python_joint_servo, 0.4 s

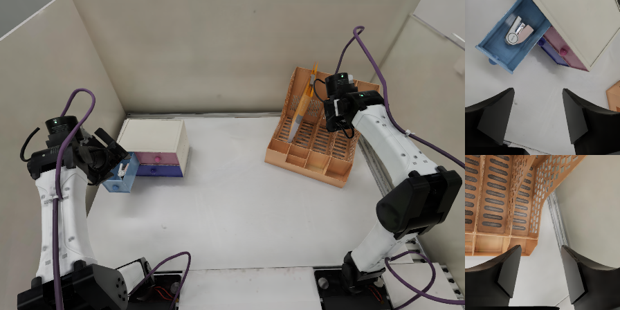R joints 9 98 101 -54 38 0, 416 -344 263, 58 -53 -61, -26 -84 48, 54. L joints 22 68 76 -56 8 -28, 286 379 250, 66 11 -74, 58 -71 41, 69. Camera -124 53 795, 62 -2 -78, -3 -100 0
right.servo_j([0.152, 1.715, 1.761, -0.938, 0.665, 0.008])
right.gripper.move(0.054)
left.servo_j([0.385, 1.186, 1.318, -0.979, 0.144, -0.488])
left.gripper.move(0.069)

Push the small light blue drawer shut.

right.gripper.move(0.055)
left.servo_j([0.596, 0.985, 0.949, -0.616, 0.559, -0.008])
left.gripper.move(0.068)
